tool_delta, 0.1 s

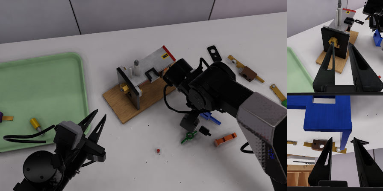R 190 860 347, 29 86 41, -82 0 58, 29. L -98 712 221, 48 15 86, 87 1 -49, 19. Camera 912, 0 93 36, 100 0 0

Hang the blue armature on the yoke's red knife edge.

R500499501499501500471 L500500500500500500501
